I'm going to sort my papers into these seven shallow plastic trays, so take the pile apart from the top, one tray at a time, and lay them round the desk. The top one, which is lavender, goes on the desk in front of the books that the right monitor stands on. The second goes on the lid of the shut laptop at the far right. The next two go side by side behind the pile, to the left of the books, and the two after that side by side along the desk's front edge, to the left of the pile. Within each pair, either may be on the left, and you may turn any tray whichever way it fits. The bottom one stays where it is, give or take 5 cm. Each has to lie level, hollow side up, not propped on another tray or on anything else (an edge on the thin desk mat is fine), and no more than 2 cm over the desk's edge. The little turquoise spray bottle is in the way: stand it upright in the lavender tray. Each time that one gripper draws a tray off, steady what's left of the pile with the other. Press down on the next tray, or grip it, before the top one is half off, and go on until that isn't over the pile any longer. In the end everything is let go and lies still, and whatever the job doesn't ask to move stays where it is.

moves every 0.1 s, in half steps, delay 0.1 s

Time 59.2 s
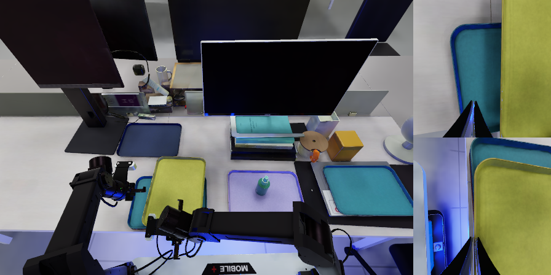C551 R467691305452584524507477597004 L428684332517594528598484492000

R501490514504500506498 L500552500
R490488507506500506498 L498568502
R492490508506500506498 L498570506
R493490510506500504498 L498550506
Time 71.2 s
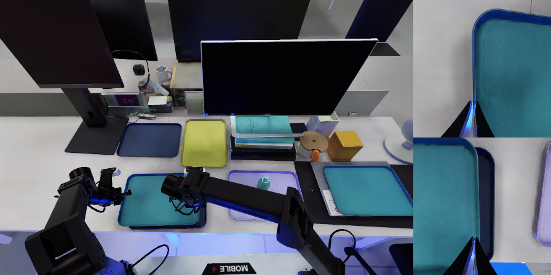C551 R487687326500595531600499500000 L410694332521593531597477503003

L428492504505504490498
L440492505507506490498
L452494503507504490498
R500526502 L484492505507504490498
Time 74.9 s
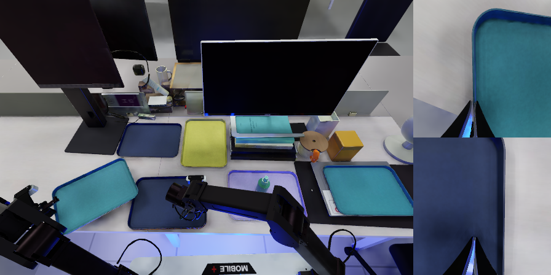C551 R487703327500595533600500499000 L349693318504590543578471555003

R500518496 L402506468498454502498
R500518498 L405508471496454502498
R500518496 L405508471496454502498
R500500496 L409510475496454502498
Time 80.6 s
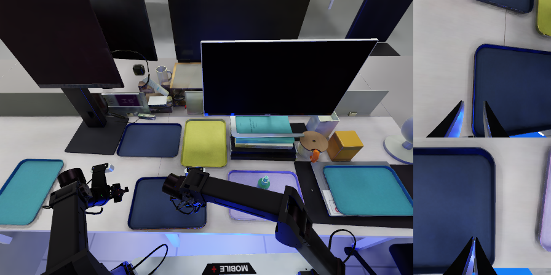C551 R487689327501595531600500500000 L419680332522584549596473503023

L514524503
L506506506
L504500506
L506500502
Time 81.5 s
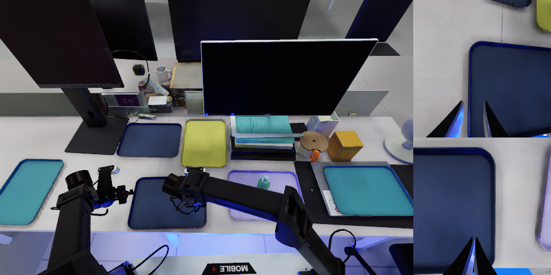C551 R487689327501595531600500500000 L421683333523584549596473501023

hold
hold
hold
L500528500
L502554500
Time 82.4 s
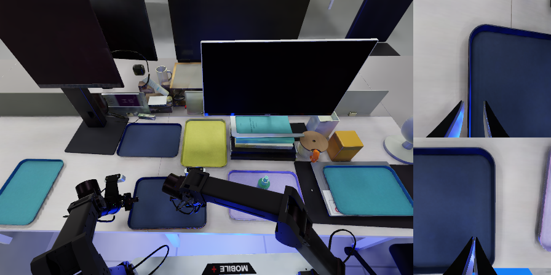C551 R487689327501595531600500500000 L422699331525584548596471501023

L496520506
L496508502
L496502502
hold
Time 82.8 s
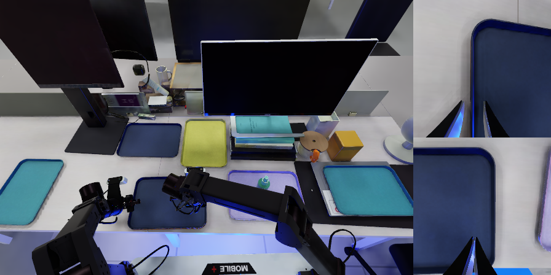C551 R487689327501595531600500500000 L422702332524583550596472500023

L498502500498500502477
L498502500498498502477
L496502500498498502490
L498500500
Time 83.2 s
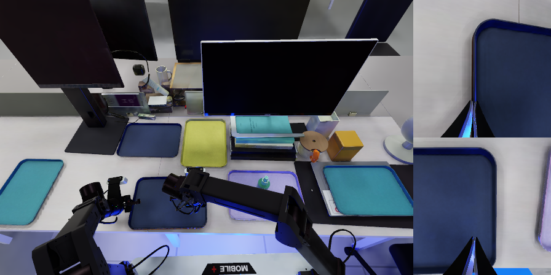C551 R487689327501595531600500500000 L421702332524584549596472501003

hold
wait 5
L500484498
L500468498
L490462499
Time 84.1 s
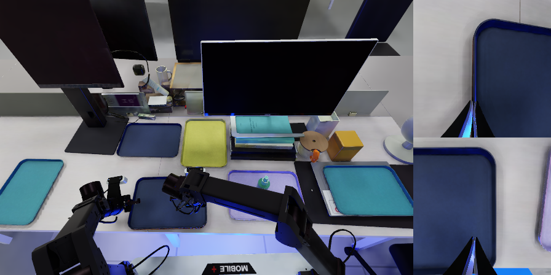C551 R487689327501595531600500500000 L421700332522585548597474502003

L482466503
L458478502504504496498
L442488503504506494498
L428492504506508494498
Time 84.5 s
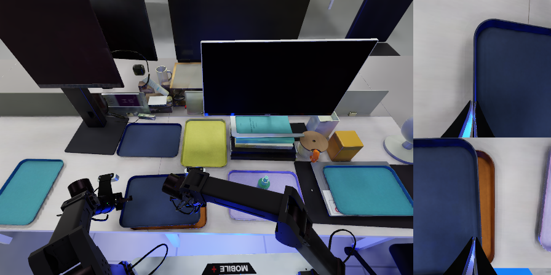C551 R487689327501595531600500500000 L410696331519586547597475506003

L426490506508510494498
L438490505508510494498
L452490505508510494498
R500526500 L484490507508508492498
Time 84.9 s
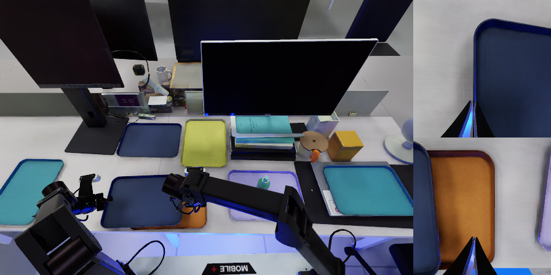C551 R487689327501595531600500500000 L395697331520587546597476504003

R502552500 L504490508508506492498
R500566502 L516490507508506492498
R496564504 L514490509508504492498
R494550506 L514490509508504492498
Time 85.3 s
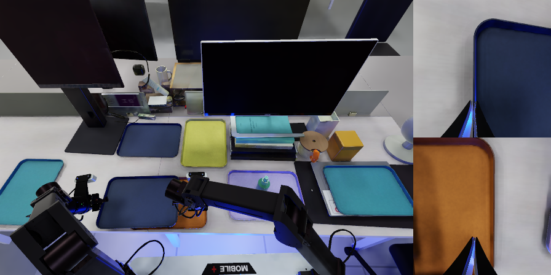C551 R489699327501595531600499500000 L394697331520587546597476503003

R494538504 L514490509508504492498
R496528504 L510492507506504494498
R498526504 L504496502
R498528502
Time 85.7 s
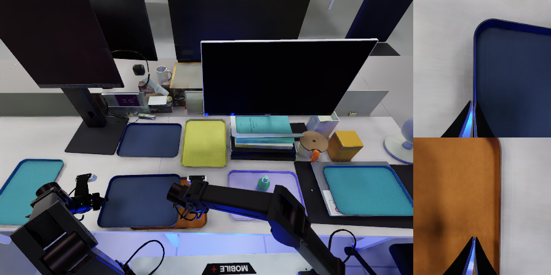C551 R488704327500595531600500500000 L395695332524584548596472501003

R498528502
R498520502
R498518502
R500518500
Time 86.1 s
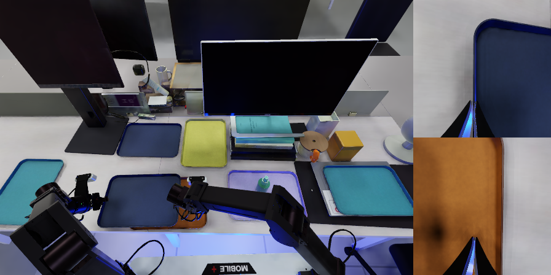C551 R488705327500595532600500500000 L395695332524584549596472501003

R500518500
R500518500
R500518498
R500516498
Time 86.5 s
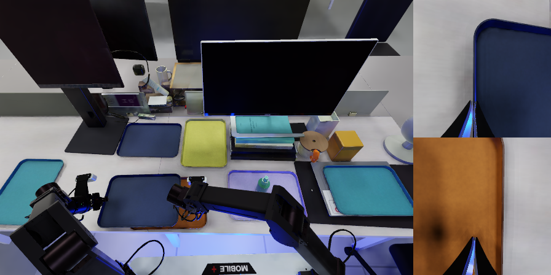C551 R488705327500595532600500500000 L395695332524584549596472500003

R498518498
R498516498
R498516496
R498516496
R498516496
R498518498
R498516498 L474498503
R498516496 L448498505
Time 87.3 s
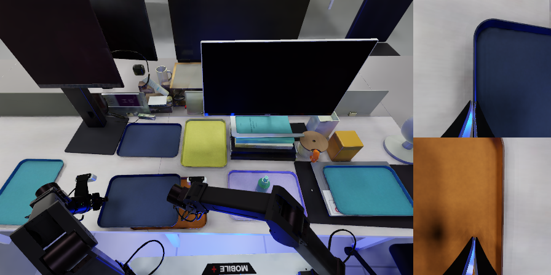C551 R488705327500595532600500500000 L394695332525584549596472500003

R498516496 L415500507500502502498
R498516496 L401500508
R498518496 L391500508500504500498
R498516496 L391500506
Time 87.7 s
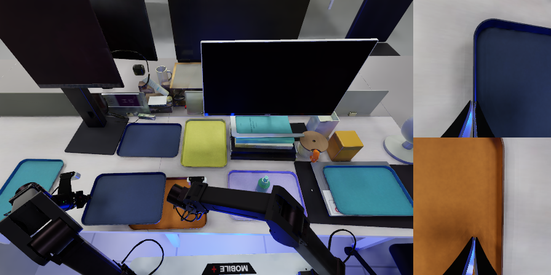C551 R488705327500595532600500500000 L377695335524584549596473500003

R498516498 L393500506500506498498
R498516498 L396500504498506498498
R498516496 L404498505498506498498
R498516496 L412498503
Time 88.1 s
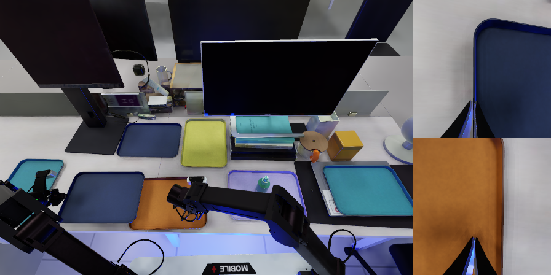C551 R488705327500595532600500500000 L351695337524584549596474498003

R498518496 L438502501
R498516498 L456506498
R498516498 L476520499
R498516496 L484534499
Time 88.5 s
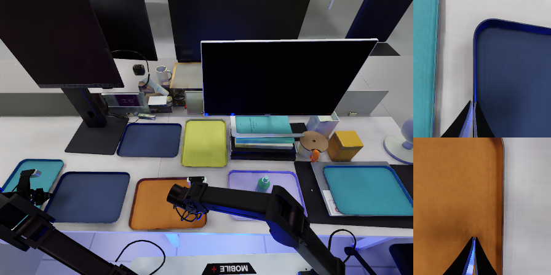C551 R488705327500595532600500500000 L339697338525584549596473497003

R498516496 L494538498
R498516496 L498536498
R498516498 L500520498
R498516496 L500508498
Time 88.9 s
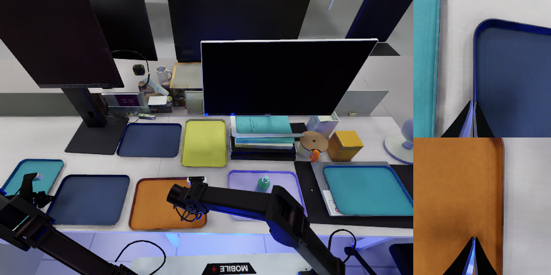C551 R488705327500595532600500500000 L339704338526584548596472497003

R498516496
R498518496
R498516498 L502500498500502500517
R498516498 L502500498500502500517
R498518496 L500502496498502500512
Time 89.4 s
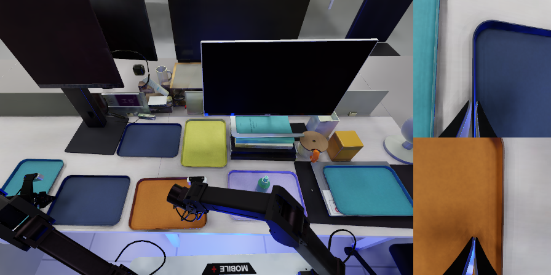C551 R488705327500595532600500500000 L339703338528583549595470496017

R498516496 L496504496
R498516496 L496504496
R498518496 L498506494
R498516498 L498504496
